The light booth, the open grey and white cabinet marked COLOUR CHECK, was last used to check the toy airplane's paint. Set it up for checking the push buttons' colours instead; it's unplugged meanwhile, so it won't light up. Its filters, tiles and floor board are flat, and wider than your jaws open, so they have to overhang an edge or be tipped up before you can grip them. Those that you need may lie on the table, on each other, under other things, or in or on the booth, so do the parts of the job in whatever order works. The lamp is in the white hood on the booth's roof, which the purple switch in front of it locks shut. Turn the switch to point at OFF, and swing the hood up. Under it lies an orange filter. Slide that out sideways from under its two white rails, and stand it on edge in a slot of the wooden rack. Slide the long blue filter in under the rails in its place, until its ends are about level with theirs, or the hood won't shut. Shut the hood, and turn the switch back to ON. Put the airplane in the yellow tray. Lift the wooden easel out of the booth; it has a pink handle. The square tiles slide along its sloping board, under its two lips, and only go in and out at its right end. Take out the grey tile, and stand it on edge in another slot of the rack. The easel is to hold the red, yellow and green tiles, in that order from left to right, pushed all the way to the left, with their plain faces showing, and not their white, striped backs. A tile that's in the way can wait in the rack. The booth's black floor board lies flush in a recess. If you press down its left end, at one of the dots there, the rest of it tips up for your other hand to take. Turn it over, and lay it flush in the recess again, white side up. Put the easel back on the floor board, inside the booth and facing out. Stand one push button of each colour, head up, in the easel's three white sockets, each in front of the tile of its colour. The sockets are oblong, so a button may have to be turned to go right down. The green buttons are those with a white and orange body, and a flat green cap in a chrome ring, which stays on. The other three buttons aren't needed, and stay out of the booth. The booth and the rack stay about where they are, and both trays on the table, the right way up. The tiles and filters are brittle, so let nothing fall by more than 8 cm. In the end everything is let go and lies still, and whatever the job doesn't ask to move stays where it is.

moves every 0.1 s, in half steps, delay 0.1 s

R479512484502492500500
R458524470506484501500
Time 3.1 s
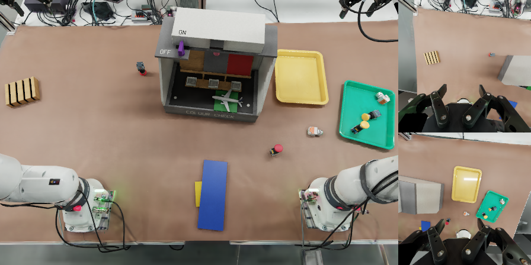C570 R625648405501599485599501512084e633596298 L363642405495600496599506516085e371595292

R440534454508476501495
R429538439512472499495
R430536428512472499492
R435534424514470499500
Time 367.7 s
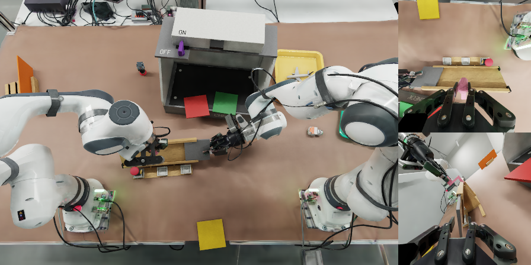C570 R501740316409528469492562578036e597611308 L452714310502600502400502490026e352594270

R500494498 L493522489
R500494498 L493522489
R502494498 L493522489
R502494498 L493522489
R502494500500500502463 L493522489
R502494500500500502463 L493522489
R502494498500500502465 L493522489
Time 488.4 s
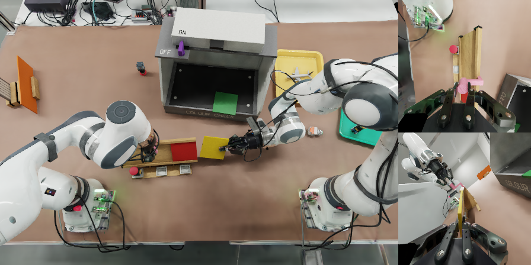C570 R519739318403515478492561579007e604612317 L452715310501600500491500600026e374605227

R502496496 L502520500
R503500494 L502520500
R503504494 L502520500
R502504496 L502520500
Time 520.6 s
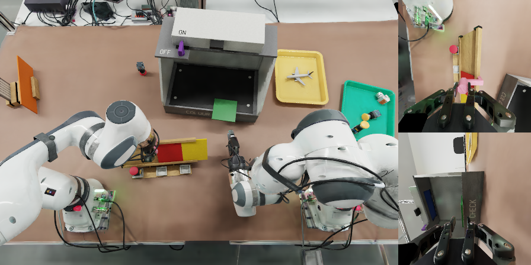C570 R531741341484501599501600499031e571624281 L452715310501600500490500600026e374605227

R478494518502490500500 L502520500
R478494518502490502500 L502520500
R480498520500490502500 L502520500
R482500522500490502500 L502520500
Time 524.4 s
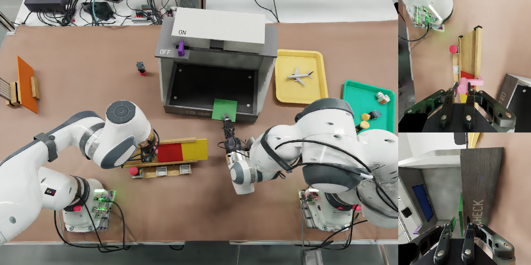C570 R525741360478500598499600500031e572625289 L452715310501600500490500600026e374605227

R487502507 L502520500
R488502505 L502520500
R490502505 L502520500
R493504505 L502520500
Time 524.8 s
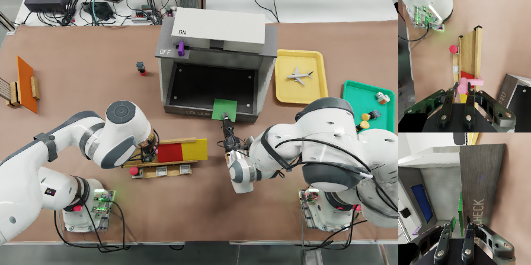C570 R524740361478500598499600500031e572625289 L452715310501600500490500600026e374605227

R498504504 L502520500
R500504502 L502520500
R502504500 L502520500
R502504498 L502520500
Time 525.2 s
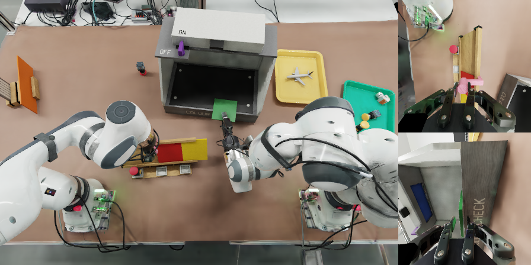C570 R524740361479500598500600500031e572625289 L452715310501600500490500600026e374605227

R502504498 L502520500
R502504498 L502520500
L502520500
L502520500
L502520500
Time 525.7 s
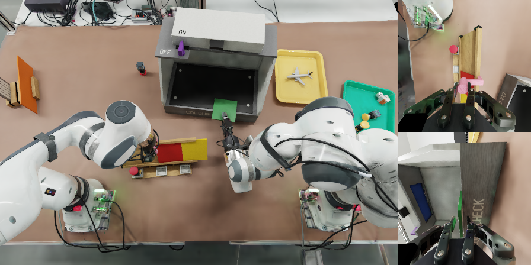C570 R524741361479500598501600500031e572625289 L452715310501600500490500600026e374605227

L502520500
L502520500
R500498500500502502468 L502520500
R500498498500502502468 L502520500
R500500498500502500470 L502520500
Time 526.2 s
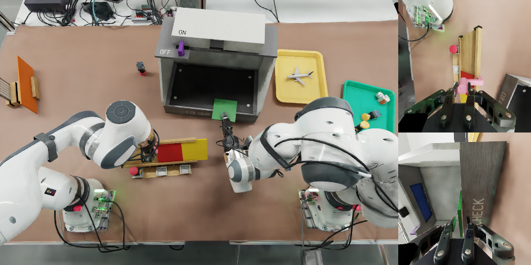C570 R524741361479500598500600500014e572625289 L452715310501600500490500600026e374605227

R502500498500502500486 L502520500
R502500498500502500493 L502520500
R502500498500502500493 L502520500
R502500498500502500493 L502520500
L502520500
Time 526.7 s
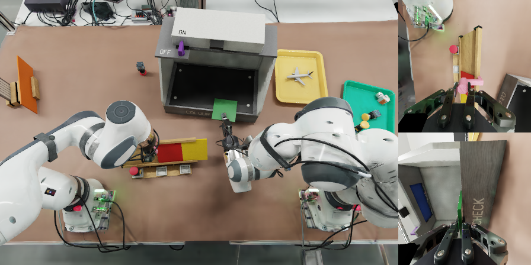C570 R524741361479500598500600500007e572625289 L452715310501600500490500600026e374605227

L502520500
L502520500
L502520500
L502520500
L502520500
L502520500
L502520500
L502520500
L502520500
L502520500
L502520500
L502520500
L502520500
L502520500
L502520500
L502520500
R503478494 L502520500
R503458490 L502520500
R504430482 L502520500
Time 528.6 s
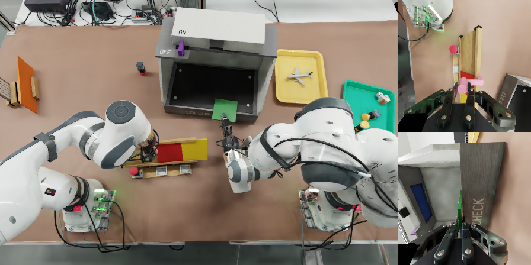C570 R524741360480500598500600500007e573624289 L452715310501600500490500600026e374605227

R506402476 L502520500
R514382473498506500493 L502520500
R522372474498512500493 L502520500
R530386477494524499493 L502520500
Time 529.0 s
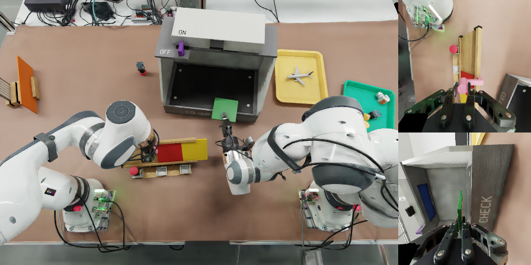C570 R524731358484500599501600500007e577619287 L452715310501600500490500600026e374605227

R536404483490536499493 L502520500
R542424480486542497493 L502520500
R540438475484546497493 L502520500
R539446467484548499493 L502520500
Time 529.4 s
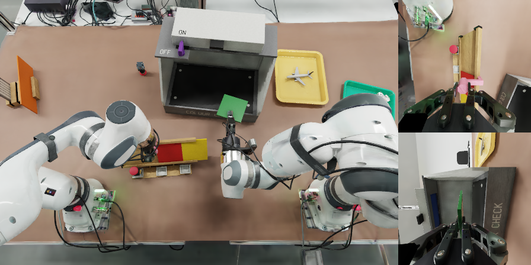C570 R531720354506506600502600494007e584612284 L452715310501600500490500600026e374605227

R542450460486548499493 L502520500
R545452450486548499493 L502520500
R549454444486548499493 L502520500
R550456438484546499493 L502520500
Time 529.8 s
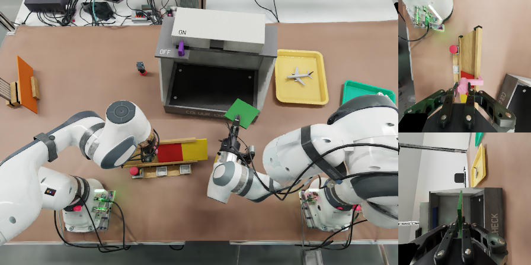C570 R540716344536514592501599484007e586610281 L452715310501600500490500600026e374605227

R548456436484544499493 L502520500
R546458434484544499493 L502520500
R544460432486542501493 L502520500
R540464429486542501493 L502520500
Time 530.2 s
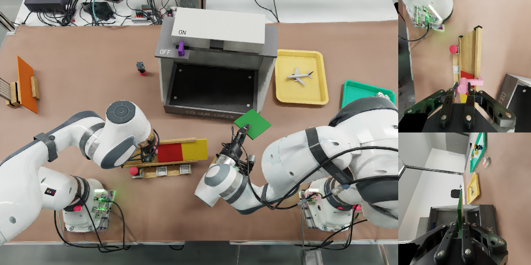C570 R548714333555520581498597477007e586609280 L452715310501600500490500600026e374605227

R538466429486542501493 L502520500
R536466429484542501493 L502520500
R534468429484542503493 L502520500
R530470428484542503493 L502520500
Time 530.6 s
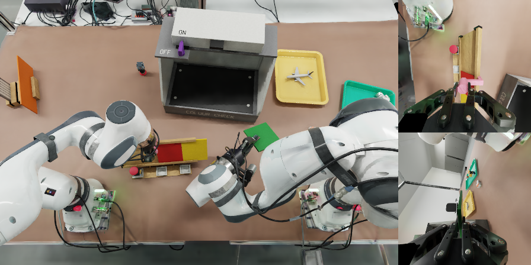C570 R556712319573526564493595469007e586609280 L452715310501600500490500600026e374605227

R531472426486542503493 L502520500
R529474426486544505493 L502520500
R527476426488546505493 L502520500
R525478426489548507493 L502520500
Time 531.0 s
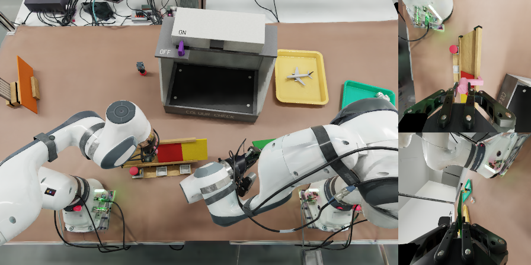C570 R562710303586531540486591460007e586609280 L452715310501600500490500600026e374605227

R525480428489550507493 L502520500
R520482430489552507493 L502520500
R518480431489554507493 L502520500
R512480435491554509493 L502520500
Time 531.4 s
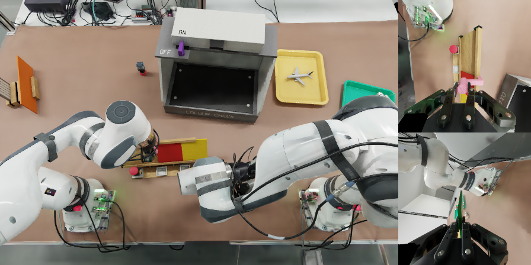C570 R565710290593533517477587457007e587609282 L452715310501600500490500600026e374605227

R509480439491554509493 L502520500
R505482442493554509493 L502520500
R503484446493556509493 L502520500
R500488452493556509493e542476524 L502520500
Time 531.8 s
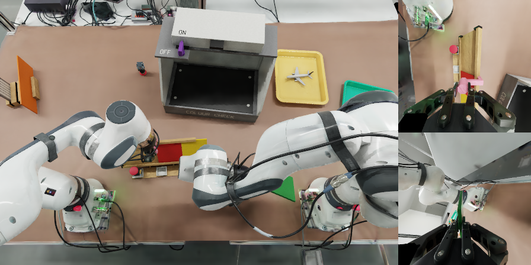C570 R565708276593534485463582457007e588608285 L452715310501600500490500600026e374605227

R500494456495556512493 L502520500
R497498462497558512493 L502520500
R497500464497558512493 L502520500
R495500469499558512493 L502520500
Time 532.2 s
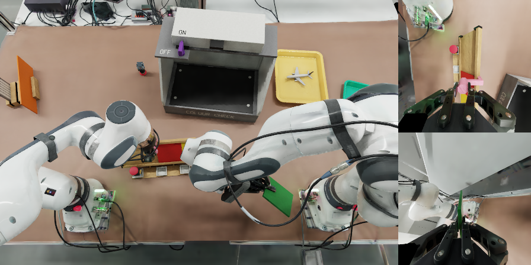C570 R563708268584534458449578463007e591607288 L452715310501600500490500600026e374605227

R494502475499558512493 L502520500
R491502483501558512493 L502520500
R489504489501558512493 L502520500
R484504499501558512493 L502520500
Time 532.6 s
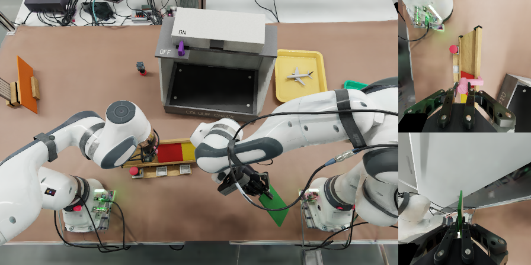C570 R560709263568534435437573474007e596604291 L452715310501600500490500600026e374605227

R482504502501560510493 L502520500
R481506512503560510493 L502520500
R480508518503560512493 L502520500
R480510524503560512493 L502520500
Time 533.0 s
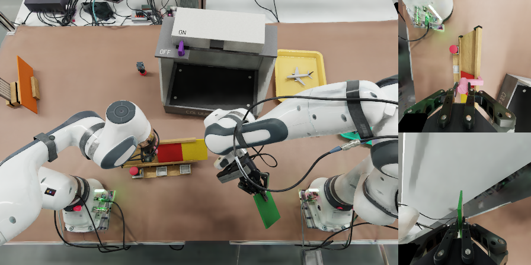C570 R555710262549534419430571488007e600603292 L452715310501600500490500600026e374605227

R479508530503560512493 L502520500
R479510538503560512493 L502520500
R478512544505558514493 L502520500
R477514550505558514493 L502520500
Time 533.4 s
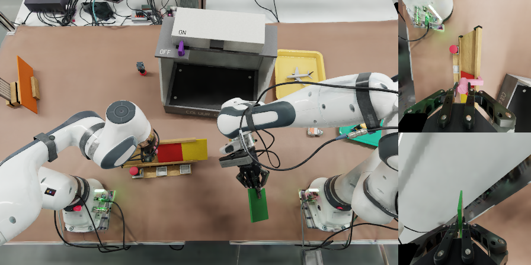C570 R550713266522533408427568507007e605601293 L452715310501600500490500600026e374605227

R479514554505558512493 L502520500
R481514561505560512493 L502520500
R482516565507560513493 L502520500
R484518571507560513493 L502520500
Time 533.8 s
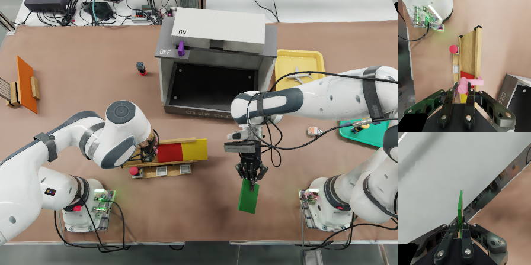C570 R544716273494532406428564527007e609600295 L452715310501600500490500600026e374605227

R485518575507558511493 L502520500
R489520579509558511493 L502520500
R489520581509558509493 L502520500
R493522584509558509493 L502520500
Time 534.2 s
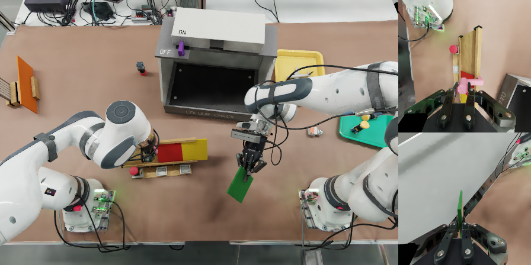C570 R539721285462531413437560549007e612599297 L452715310501600500490500600026e374605227

R494524586509558509493 L502520500
R500526586509558509493 L502520500
R502530589509558507493 L502520500
R506534587507558507493 L502520500
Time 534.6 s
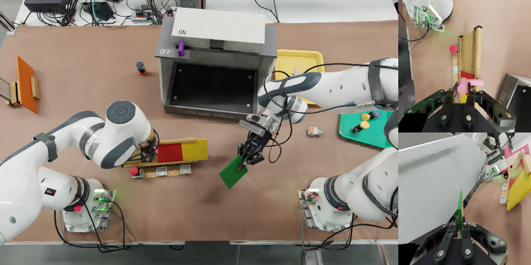C570 R536724295440531426449556565007e613599299 L452715310501600500490500600026e374605227

R508538587508558505493 L502520500
R512546585508556505493 L502520500
R515554584508556503493 L502520500
R517558580506554503493 L502520500
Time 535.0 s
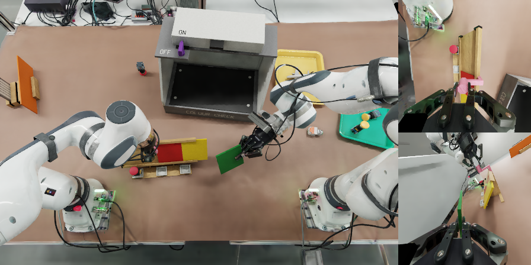C570 R534729307420529447468553578007e613600301 L452715310501600500490500600026e374605227

R520558572506550503493 L502520500
R521546552504536500493 L502520500
R514538543504530500493 L502520500
R503530536504526500493 L502520500
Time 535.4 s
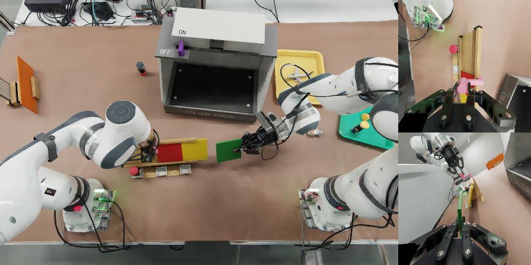C570 R534737316410528466485551584007e611603306 L452715310501600500490500600026e374605227

R501518528504520500493 L502520500
R495510514502512500493e503504508 L502520500
R490504503502506500493 L502520500
R488500503 L502520500
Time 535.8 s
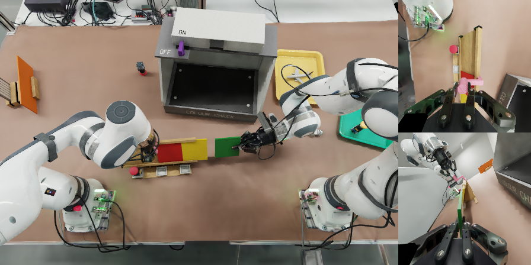C570 R532739318408527473491551585007e609605308 L452715310501600500490500600026e374605227

R495502508 L502520500
R495506512 L502520500
R495506514 L502520500
R491508511 L502520500
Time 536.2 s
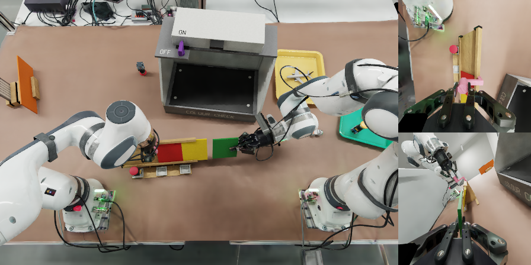C570 R530738318407527474491551585007e609605308 L452715310501600500490500600026e374605227

R489508511 L502520500
R493510509 L502520500
R499510510 L502520500
R503510508 L502520500
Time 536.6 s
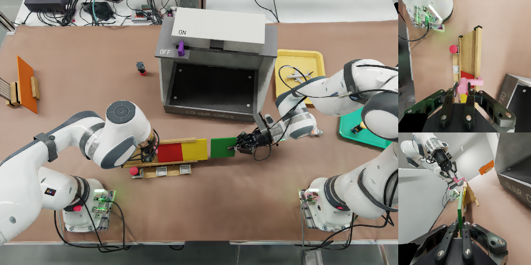C570 R528738318407526474491551586007e608605308 L452715310501600500490500600026e374605227

R505510509 L502520500
R505510509 L502520500
R505508509 L502520500
R503506508 L502520500
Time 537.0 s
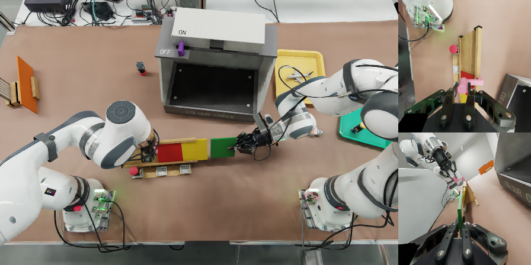C570 R529739318407528474492551586007e608605308 L452715310501600500490500600026e374605227

R501502506 L502520500
R502500504 L502520500
L502520500
L502520500
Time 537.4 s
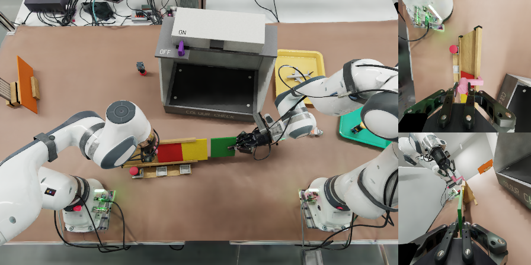C570 R529740319408529475492550586007e608605308 L452715310501600500490500600026e374605227

L502520500
L502520500
R494500501 L502520500
R488500501500500498493 L502520500
R482502500 L502520500
R478502498500498498493 L502520500
R476502498 L502520500
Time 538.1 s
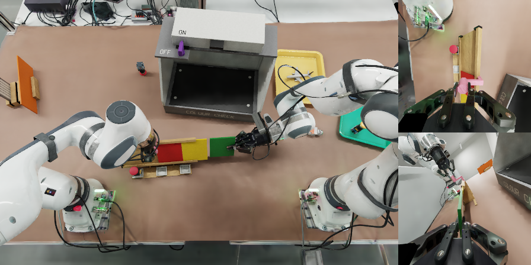C570 R526739319408529475492549587007e608605308 L452715310501600500490500600026e374605227

R474502498 L502520500
R474504496 L502520500
R472506494 L502520500
R470506493 L502520500
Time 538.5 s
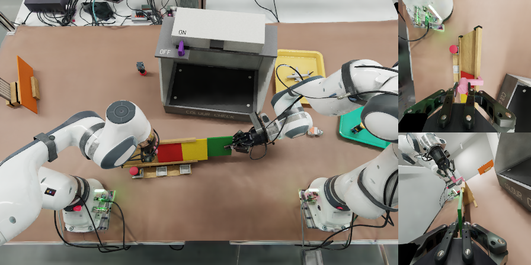C570 R524739320408529475492548587007e607605307 L452715310501600500490500600026e374605227

R469506491 L502520500
R467506491 L502520500
R467506491 L502520500
R467506491 L502520500
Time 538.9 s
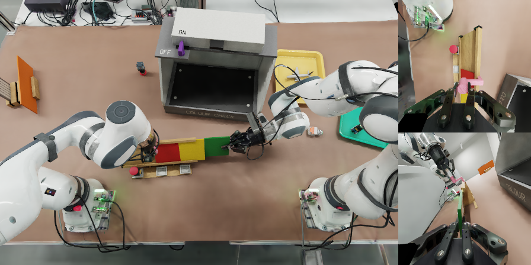C570 R521739319408529476492548587007e606605307 L452715310501600500490500600026e374605227

R466506493 L502520500
R466506493 L502520500
R466506493494498497493 L502520500
R473506492494498495493 L502520500
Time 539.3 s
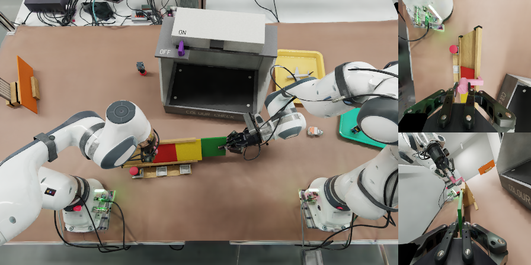C570 R517739319408529475492548588007e605606307 L452715310501600500490500600026e374605227

R481506492494498495493 L502520500
R485504493494500497493 L502520500
R488504495 L502520500
R495504493488504505493 L502520500
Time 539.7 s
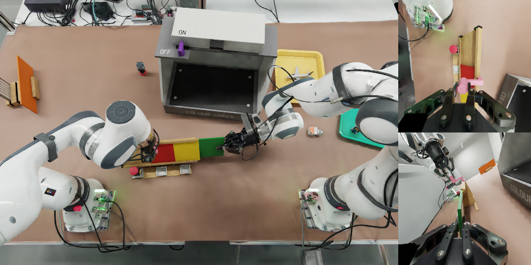C570 R516739319408530475492548588007e604607307 L452715310501600500490500600026e374605227

R501504492483508511493 L502520500
R507504491478512518493 L502520500
R515504489474516524493 L502520500
R519502494480512518493 L502520500
